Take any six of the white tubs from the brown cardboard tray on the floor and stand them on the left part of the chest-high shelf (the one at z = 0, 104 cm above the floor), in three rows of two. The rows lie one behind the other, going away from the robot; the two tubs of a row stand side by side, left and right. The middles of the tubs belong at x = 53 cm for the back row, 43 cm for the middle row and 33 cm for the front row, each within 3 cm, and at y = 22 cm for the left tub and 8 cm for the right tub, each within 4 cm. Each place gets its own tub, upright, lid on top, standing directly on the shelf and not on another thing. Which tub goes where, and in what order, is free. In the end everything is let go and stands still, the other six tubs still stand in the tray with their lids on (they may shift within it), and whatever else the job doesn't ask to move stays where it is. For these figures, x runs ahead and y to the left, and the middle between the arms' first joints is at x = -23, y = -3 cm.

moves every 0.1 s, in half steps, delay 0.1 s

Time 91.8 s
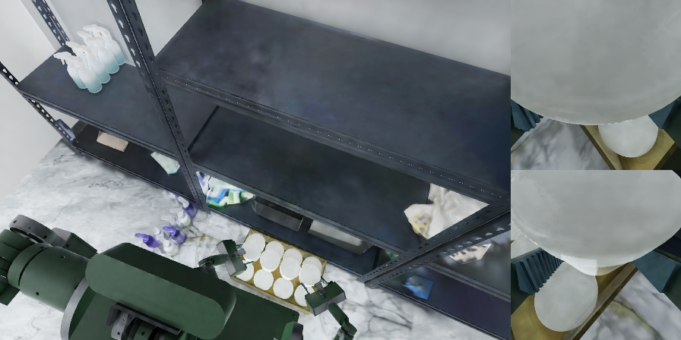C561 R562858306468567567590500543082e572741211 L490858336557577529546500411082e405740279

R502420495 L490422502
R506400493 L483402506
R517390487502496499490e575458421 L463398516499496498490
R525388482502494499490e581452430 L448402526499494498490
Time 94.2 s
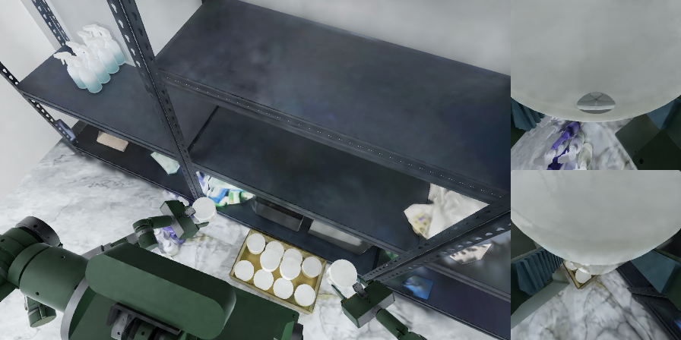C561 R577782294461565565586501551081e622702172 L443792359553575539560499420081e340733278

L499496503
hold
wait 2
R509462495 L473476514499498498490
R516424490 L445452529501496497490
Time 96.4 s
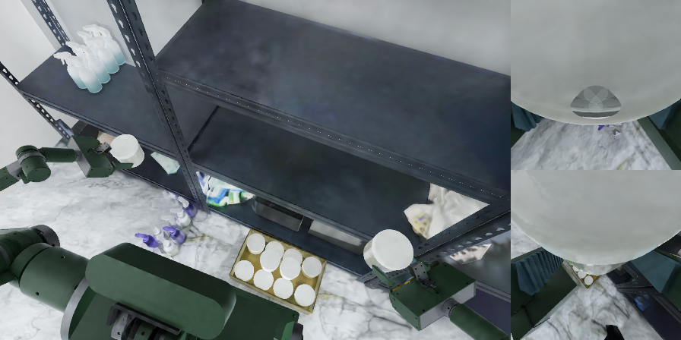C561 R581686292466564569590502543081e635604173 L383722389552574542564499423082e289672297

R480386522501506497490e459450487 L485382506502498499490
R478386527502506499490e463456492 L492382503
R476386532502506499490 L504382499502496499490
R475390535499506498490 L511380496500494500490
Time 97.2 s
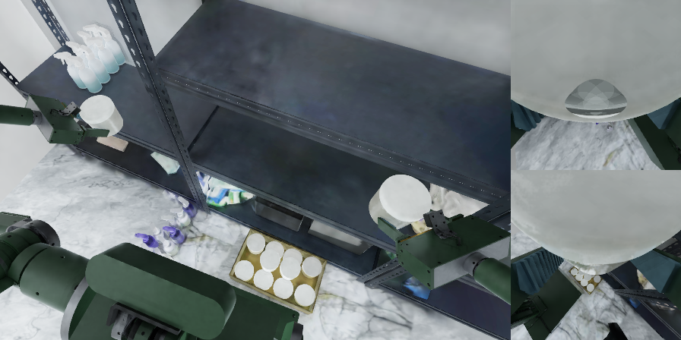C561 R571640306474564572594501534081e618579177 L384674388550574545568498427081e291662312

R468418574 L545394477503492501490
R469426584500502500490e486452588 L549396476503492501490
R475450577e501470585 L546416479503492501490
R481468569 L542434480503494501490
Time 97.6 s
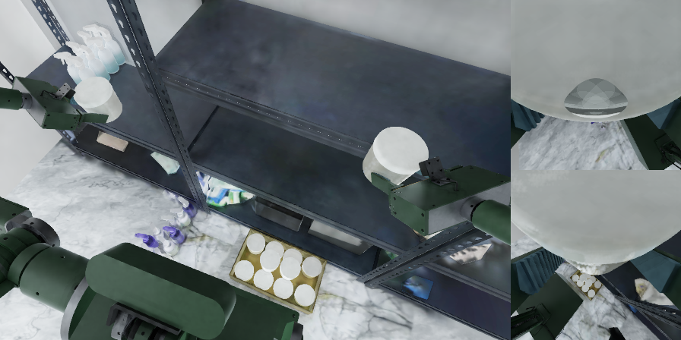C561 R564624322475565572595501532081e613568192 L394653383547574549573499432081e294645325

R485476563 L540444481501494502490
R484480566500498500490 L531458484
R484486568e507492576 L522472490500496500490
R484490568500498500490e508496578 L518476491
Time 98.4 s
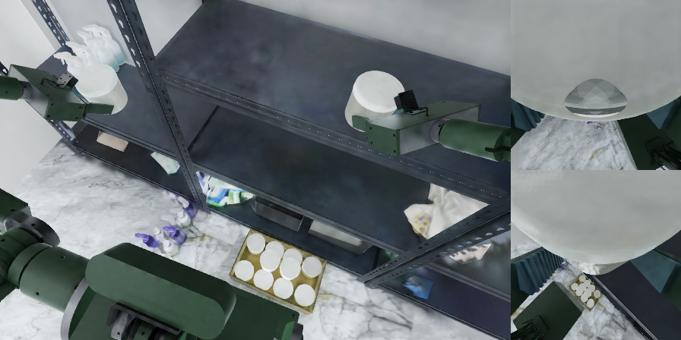C561 R558617350474565572594501533081e611561222 L403640378544574551577499436081e299627332

R478502568e489502574
R476502567
R476504567
R474504567
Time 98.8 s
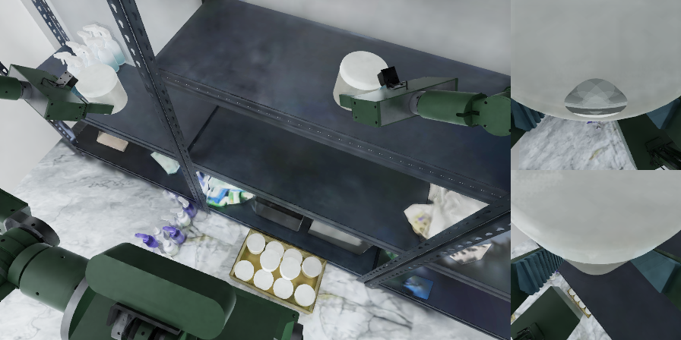C561 R553617364474564572594501534081e607561237 L403640379544574551577499436081e299627332

R474504567499502498490
R471506566
R469506565500502500490e471508566
R470506564
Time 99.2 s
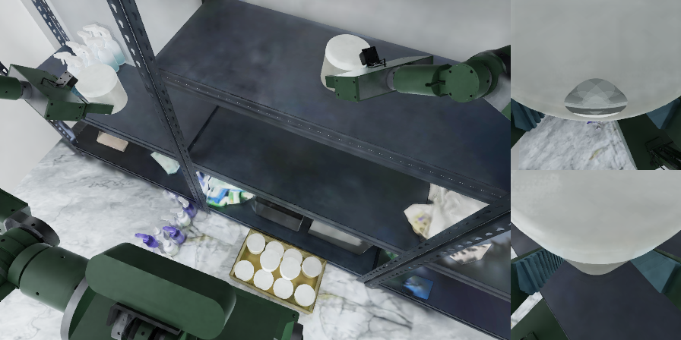C561 R548618378475565572594500533081e601561250 L403640379544574551577499436081e299627332

R468504563500502500490
R468504563500504500490
R468506563
R465506562500504500490
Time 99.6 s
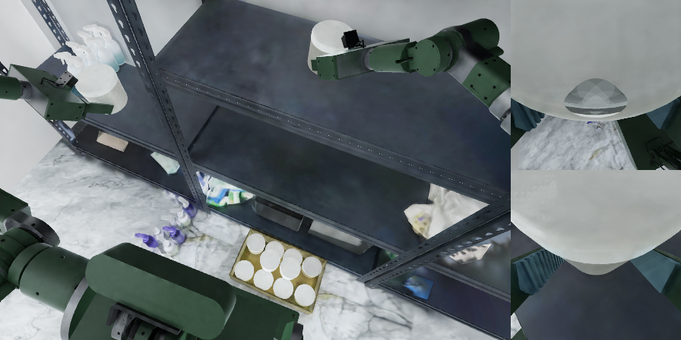C561 R541619391476564573595500531081e593563263 L403640379544574551577499436081e299627332

R463506563500506500490
R463506563
R463506561500504500490
R463504561500506500490
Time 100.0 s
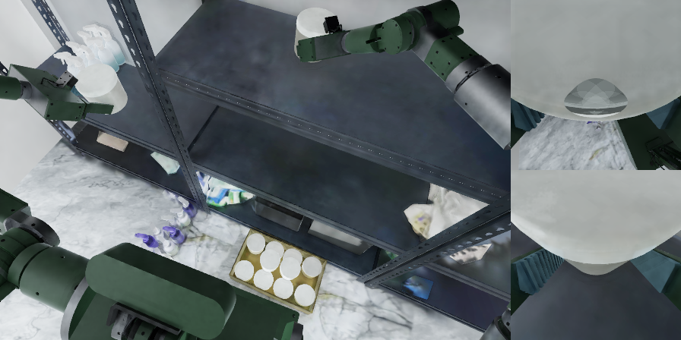C561 R534620404479564573596501527081e583567275 L403640379544574551577499436081e299627332

R460504559499506498490
R460506559500506500490 Le503508508
R458506558500506500490e449542557 Le503508509
R459506558500506500490
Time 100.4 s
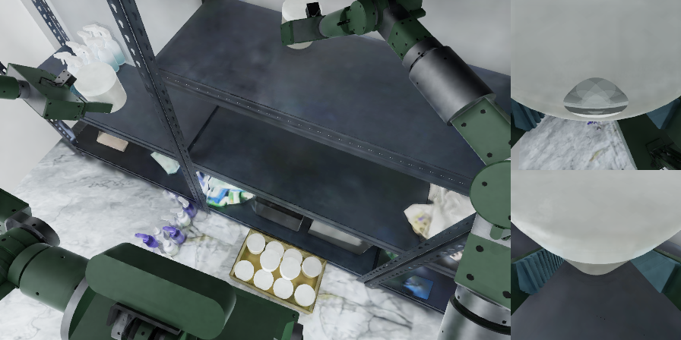C561 R526620417482565574597501523081e572573286 L403639379544574551577499436081e299627333

R461506555500506500490
R464506547
R470504539500504500490
R477504530
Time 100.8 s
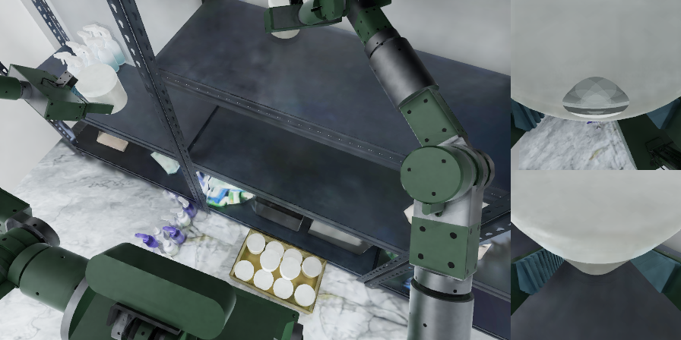C561 R519621427485565575598501519081e561582296 L403640379544574551577499436081e299627333

R481502524
R490502514500502500490
R495508508
R495510508
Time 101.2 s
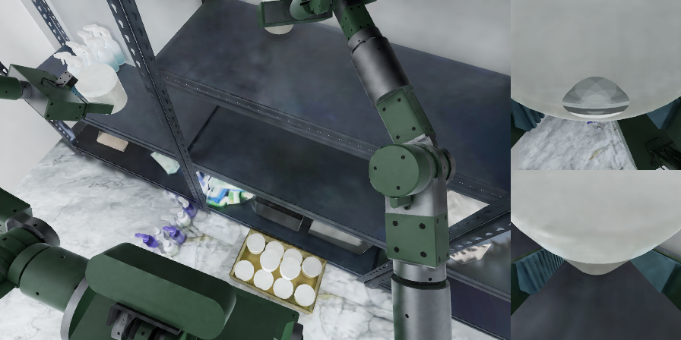C561 R515622431486565575598501518081e555587300 L403640379544574551577499436081e299628333

R495510508
R496508506
R498508505
R500506504
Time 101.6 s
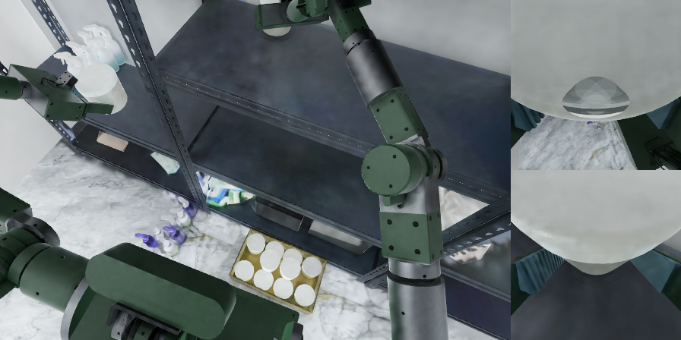C561 R514624433486565575598501518081e554589301 L403640379544574551577499436081e299628333

R501506502
R501508502
R501506502
R501502502500502500514
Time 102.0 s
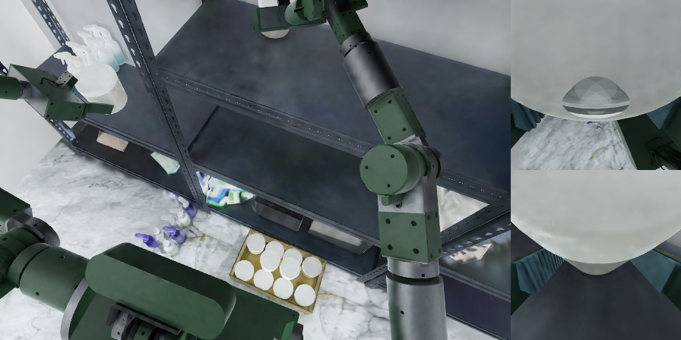C561 R513626433486565575598501518081e554589302 L403640379544574551577499436081e299628333

R502498499500502500505e506508504
R502498499e508506504
hold
hold
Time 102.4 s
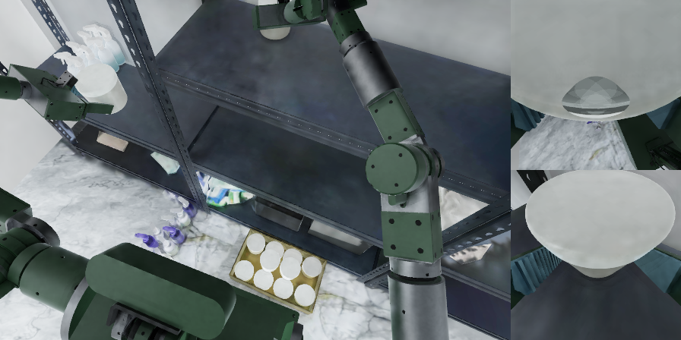C561 R513624433486564576599501517087e554590302 L403640379544574551577499436081e299628333

hold
hold
hold
hold
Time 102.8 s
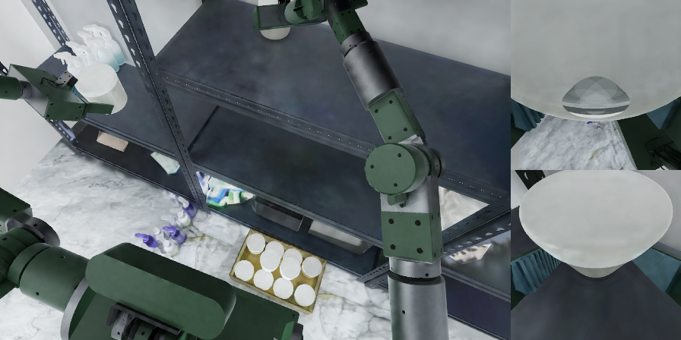C561 R513624433486564576599501517086e554590302 L403640379544574551577499436081e300627333

hold
hold
R502498482 L520482491500494500490
R505496462 L542464480500492500490
R511490455 L550456475503492501490
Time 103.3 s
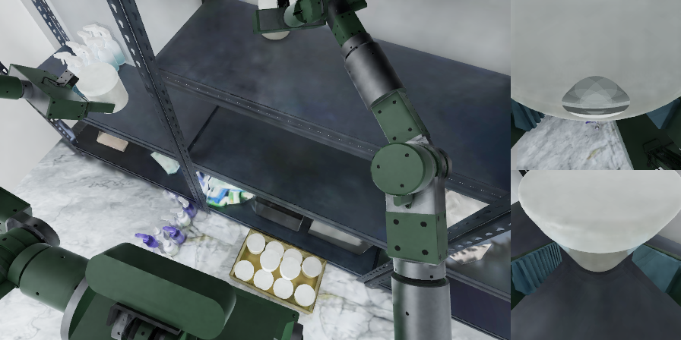C561 R513626430486565575598501517086e556587300 L405638377542574552579498438081e302623335

R512488446 L552460474503490501490
R512490434499498498500 L554464474501492502490
R513488431 L556466473501492502490
R511490432500498500500 L559470476501490502490
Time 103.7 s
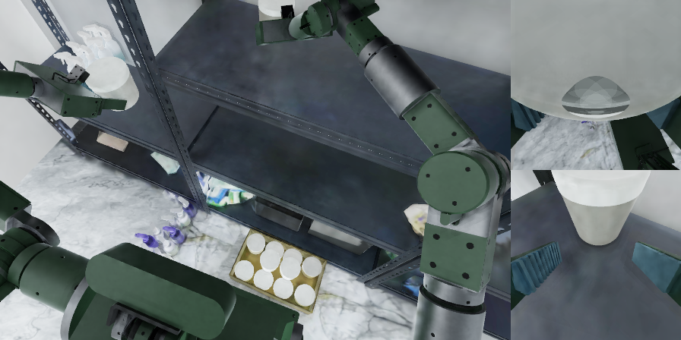C561 R515624418486565575598501518086e564576290 L416629372538574555583499444081e311604338

R511492432500496500500e545460447 L562474477501488502490
R510492430e543464450 L563476479501488502490
R509492431500496500500 L565480487501488502490
R509492431 L566484495501488502490
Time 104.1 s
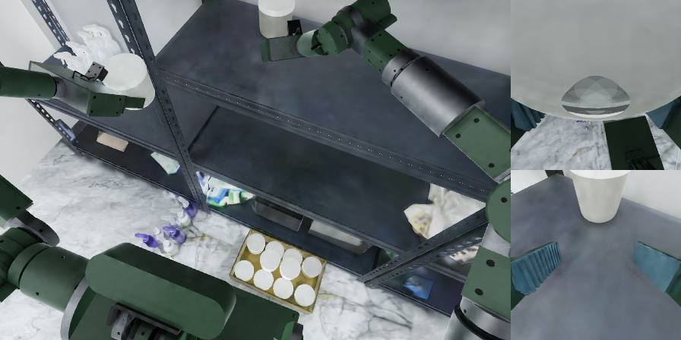C561 R517624403485566574598501520086e572567279 L429624368533574559588499452081e325586338

R509494431500496500500 L568486499501486502490
R507496431500494500500 L565490510502486499490
R509498431500494500500 L565492521503486501490e579446490
R508498429500496500500 L563494526501486502490e582450491
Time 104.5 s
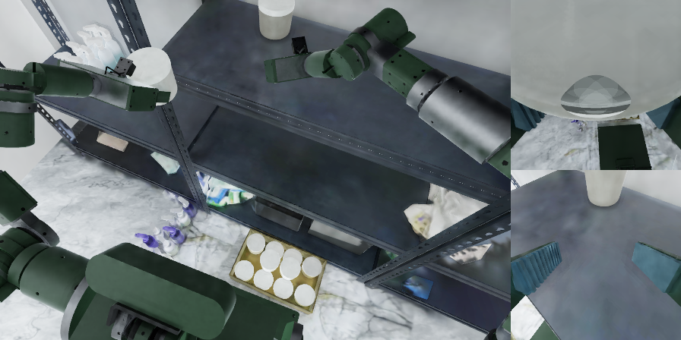C561 R519624389482566573597501524086e578561268 L443621369527573562592499461081e342572338

R508500429497494499500 L558496536501486502490
R507502431497494499500 L553498546500488500490
R507502431500494500500 L548500548500488500490
R506504430500494500500 L543502552500488500490
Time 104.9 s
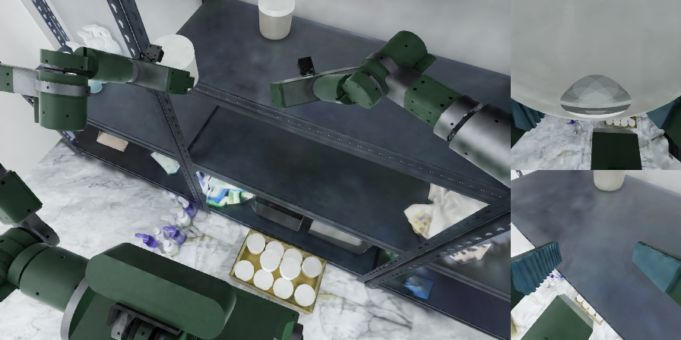C561 R520625374480567571596500528086e584557258 L455619377520573565596499471081e357566338

R507508431497492499500e542498457 L539502558500490500490
R507508433497492499500e543502461 L537502559501490502490
R509512433498492501500 L534502562499490503490
R507516431498492501500 L530502564498490501490
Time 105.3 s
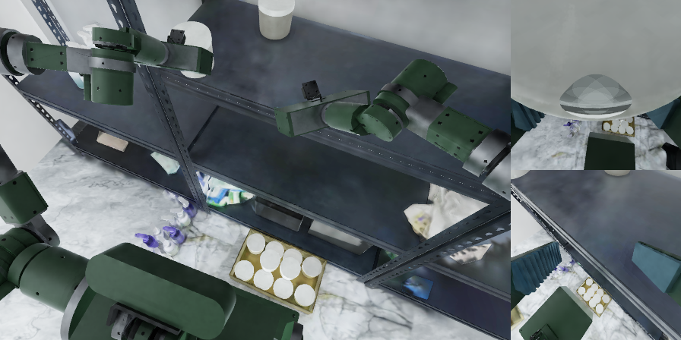C561 R521627359476569569594500533086e591556248 L463620390515573566598499479081e369565341

R507518433497492499500 L528504564500490500490
R508522435497490499500 L526504565500492500490
R511528438497490499500 L522504566500494500490
R511530438497490499500 L520504567500492500490
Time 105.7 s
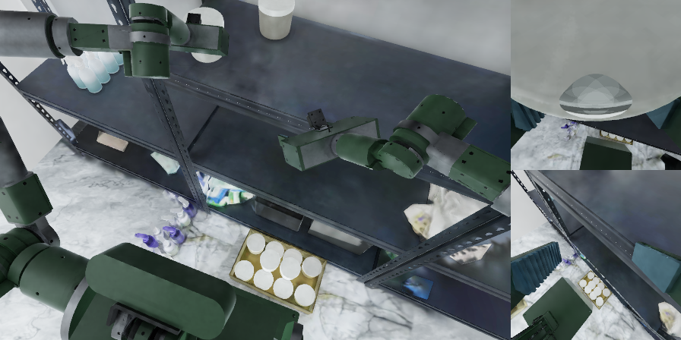C561 R523632345472570565592501539086e599557240 L469620403511574567599499485081e379567345

R512536445497490499500 L520504565500492500490
R513542448497490499500 L520504565501494502490
R514546450497490499500 L519504568501494502490
R516552458497490499500 L517504568500494500490
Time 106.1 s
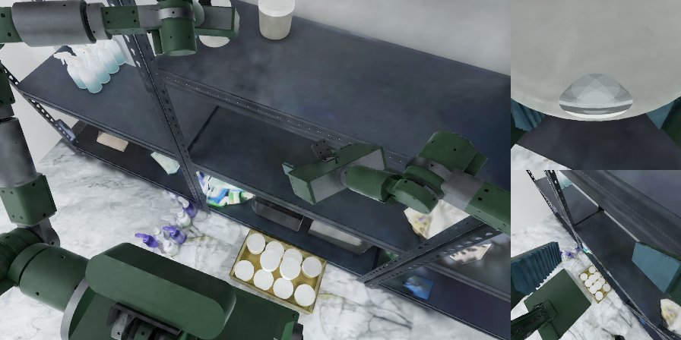C561 R525640333468572561589501546086e606560235 L473620417507573568600500490081e387571349

R516556462497490499500e539526501 L515504569500494500490
R517558466497490499500e538526505 L515504569498492501490
R517562472497490499500 L514504567498494501490
R517564477497490497500 L514504567500494500490
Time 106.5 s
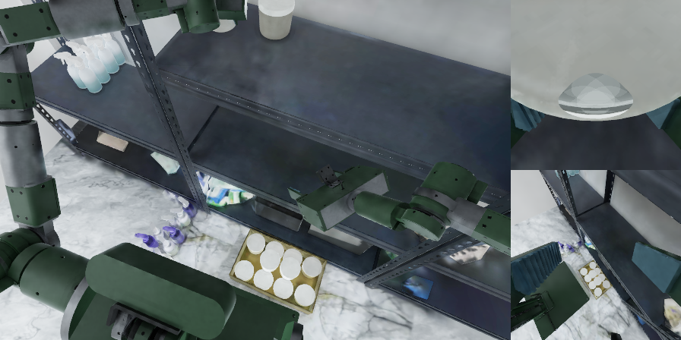C561 R529651326464573558585500553086e613564234 L476621432504574568600500495081e396575353

R518564479495490498500 L512504568500494500490
R517566483496490500500 L510510552
R519568487497490499500 L508520538500496500490
R519568487497492497500 L505520532
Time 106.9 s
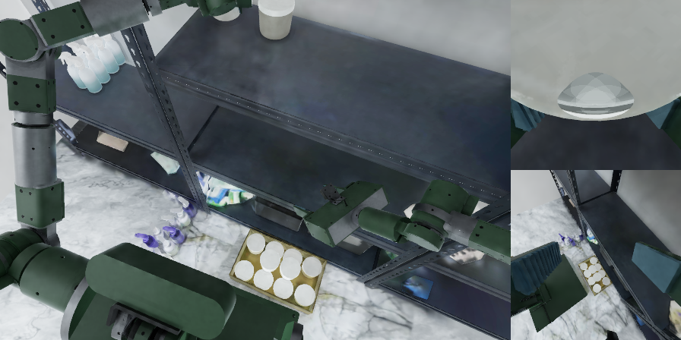C561 R533665322461575553581501559086e617568238 L478622444501574568600499498081e404581357

R519568489497492497500 L502516518
R518568491497492497500e514524538 L500514504
R519568493495492498500 L500512500
R519568493495492498500 L500506500
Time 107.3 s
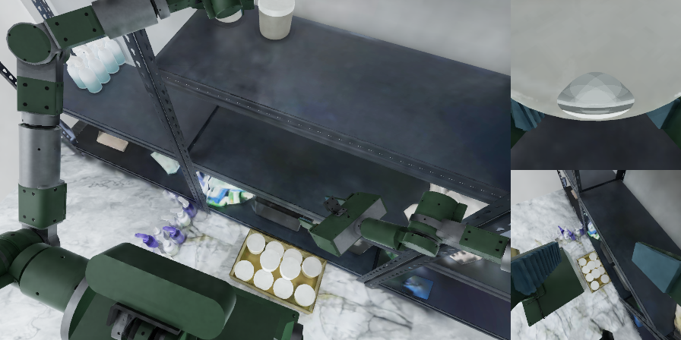C561 R537679320460577549577500564086e620572245 L479625447501573568600500499081e406583358

R519570495497492497500e496514542
R519568495497492497500
R519568495497494497500 L500500500500500500514
R519570495497494497500 L500500500500500500506
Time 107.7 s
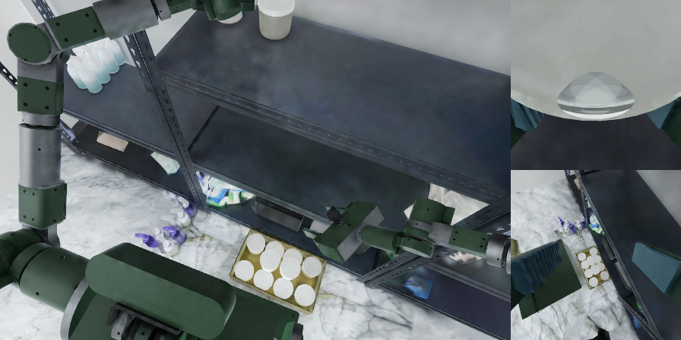C561 R541693319458579545574500567086e621577254 L479626447501573568600500499081e406583358

R521570492496492495500
R521568492494494496500 L498500490
R521568492494494496500 L499498481
R521568492495494498500e536566527 L500496477
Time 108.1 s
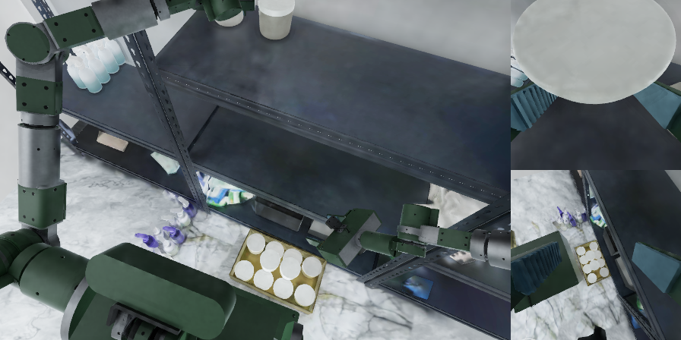C561 R545708317459582540570500571086e624585262 L479625446501573568600500499088e406582357

R520570491497496497500e542574523 L495494457
R519570489497498497500 L492492437
R517568489496496495500 L490490431502502499500
R516568490 L488490432503504501500
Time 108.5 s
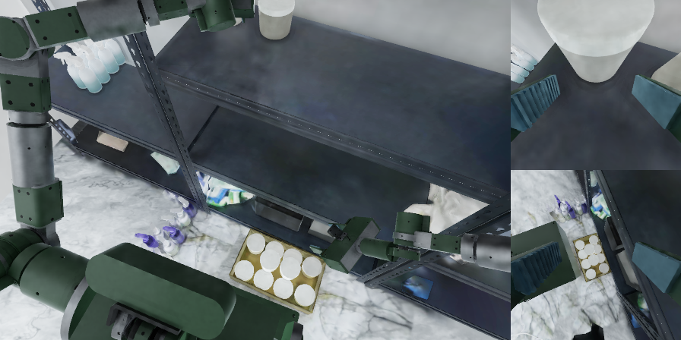C561 R549722315460584537568500573086e631599267 L479624436502573568600499498087e401578355

R514570491497498497500 L484490433503504501500
R513570489 L484490433
R509570490e529586504 L480490433504504499500
R507572489497502499500 L480490433504504500500
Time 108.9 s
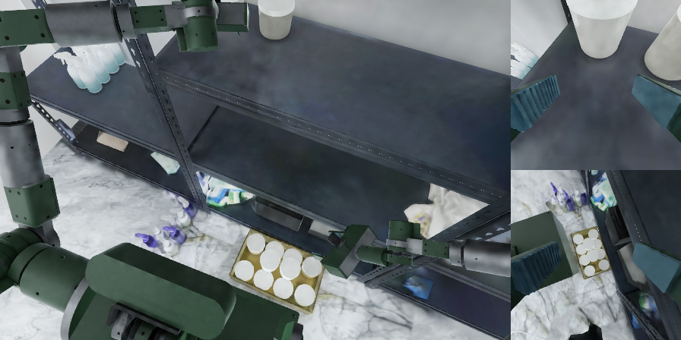C561 R552736314461585535567500574086e636614271 L476623422503572570600500496087e393572350

R507570489 L478490436504504500500
R505570490498502501500 L478492434504506500500
R503572490501504502500 L474492435504506500500
R500572489e520594484 L474492435504504499500
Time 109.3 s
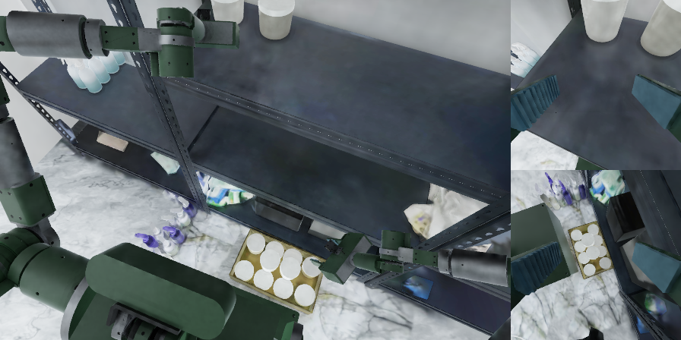C561 R553751312462586535568500573086e640631271 L471621408506570572600500492087e385567345

R498572488501504502500 L474490435504504499500
R496572489501506502500 L472490436504506500500
R496572489501506502500 L471490438506506500500
R494572489501506504500 L469490439506506500500
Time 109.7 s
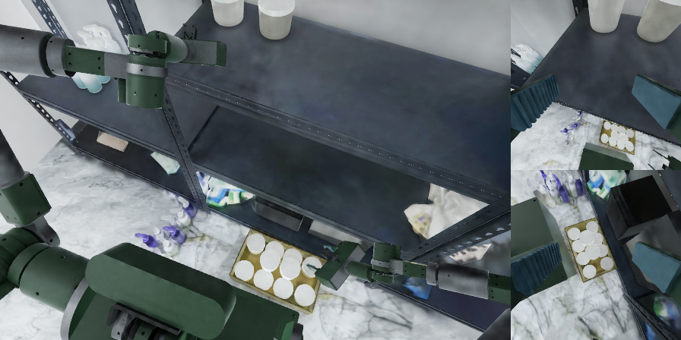C561 R553766311462585537570500571086e643650267 L466620394509567574599500489087e377563339

R493572492501506504500 L468490437506508500500
R494572489501506504500 L469490439506508498500
R492570490503506503500 L465490440506508498500
R490572491504506505500 L461490442506508500500
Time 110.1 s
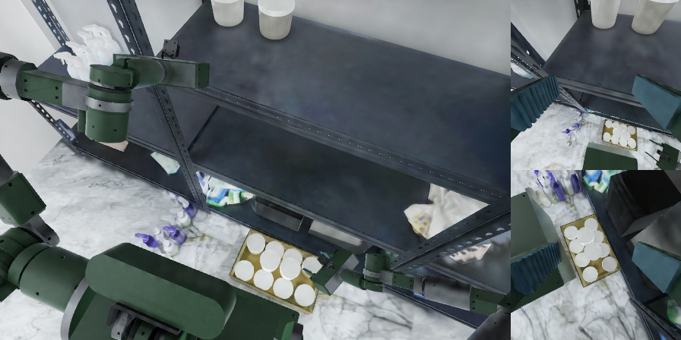C561 R552780310462583541573500568086e642667262 L459618381513564576599499483087e368560334

R488572492504506505500 L461488442506508500500
R490572491503506503500 L459486447508510497500
R490570491503506503500 L456486450509510497500
R488570492504506505500 L456484450509510497500e437502463
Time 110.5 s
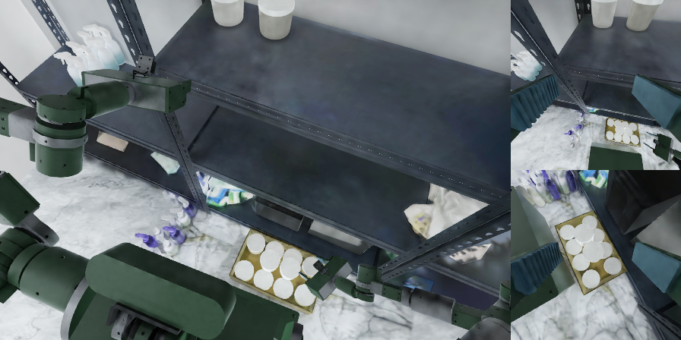C561 R550795309462581545576500564086e640683255 L451615369519560578597500476087e357560328

R488570492504506505500 L469488467506508498500e455502472
R488572492503506503500 L482492485
R486570492503506503500 L486496490503502501500
R486570492503506503500 L492498495
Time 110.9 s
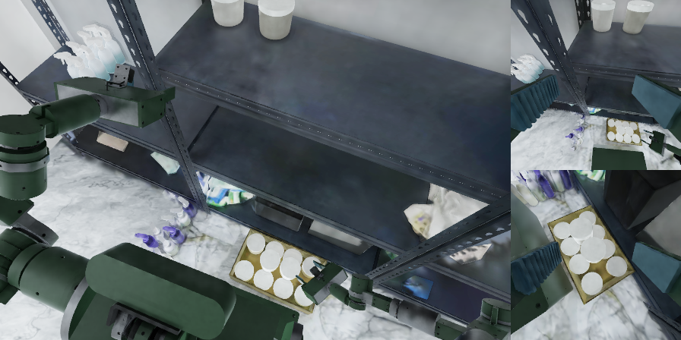C561 R549810308462578550579500561086e634697246 L445613363523557579596499472087e348561324

R489570493503504503500
R489570493504504505500
R489568493503504503500
R489562493501504502500
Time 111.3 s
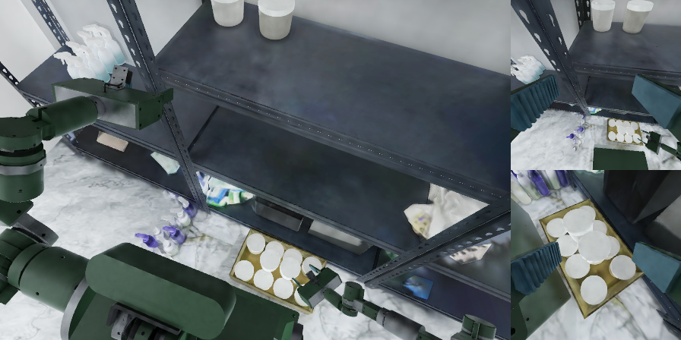C561 R547824307462576553581500558086e627710239 L445613363524556579596500472087e348561323

R490548497501504502500
R495538498
R495530498501502502500
R496524500
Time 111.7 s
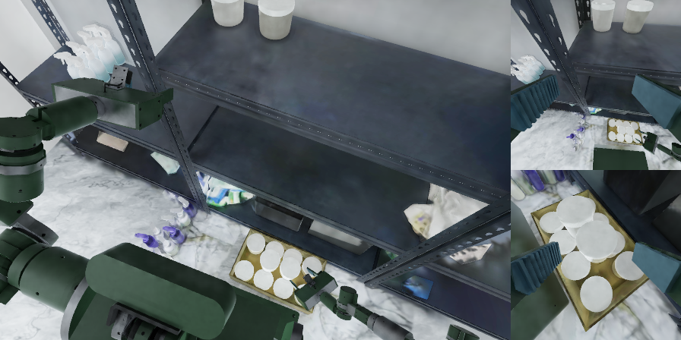C561 R546834307463575555583500556086e620717234 L445613363523556579596500472087e347561323

R497520499
R500516500 Le500506511
R497514499 Le500506513
R497510499
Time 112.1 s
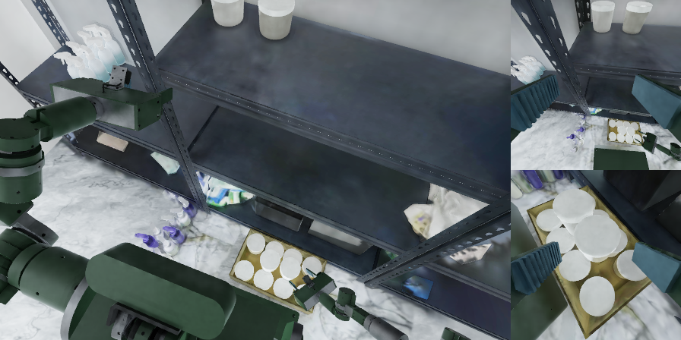C561 R546838307463575555583501556086e617720233 L444613362524556580596500472087e347561324

R498508501
R500510500
R498510501
R498508501503500501500
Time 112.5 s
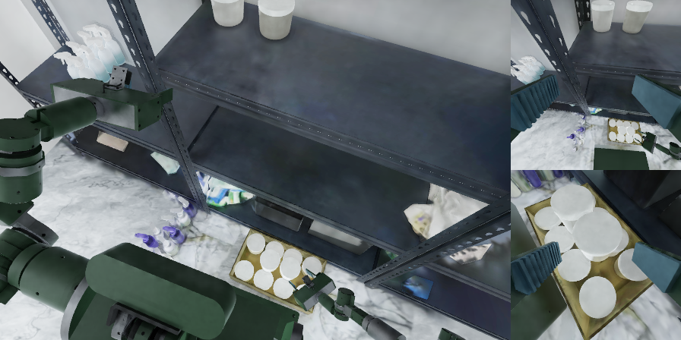C561 R546840307463575555583501556086e615721232 L444613362524556579596500472087e348561324

hold
hold
hold
hold
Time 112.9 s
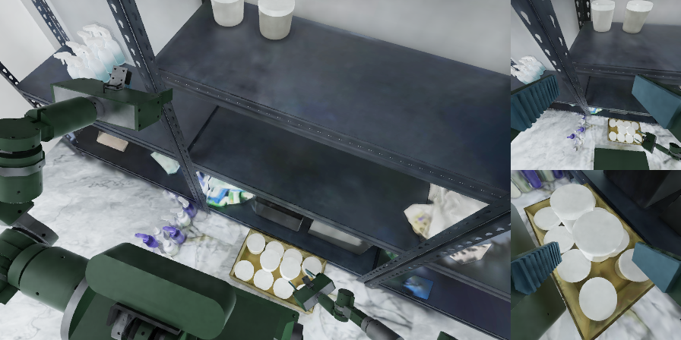C561 R546841307462574556583501555086e613723231 L444613362523556579596500472087e348561324

R498530507
R495558515
R493544511
R487540516
R485556523
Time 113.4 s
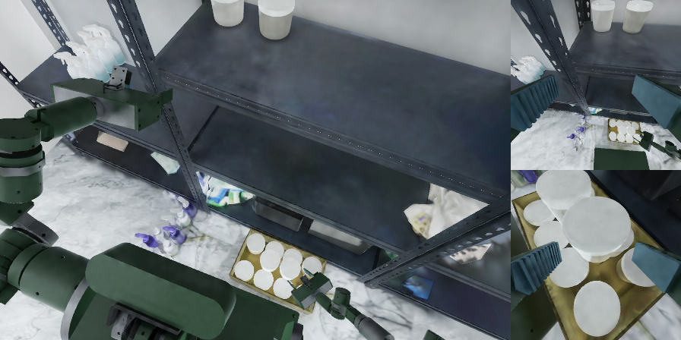C561 R545850309462574556583500555086e606728233 L444613362523556579596500472087e348561324

R485540518500498500500
R485526516
R487528517
R487524516
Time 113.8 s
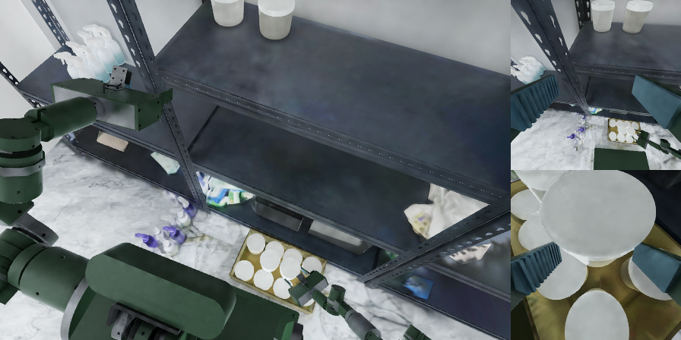C561 R543858312462574555583500556086e596732236 L444613362523556579596500472087e348561324

R488518513
R493512509
R496508506
R497504503500500500460
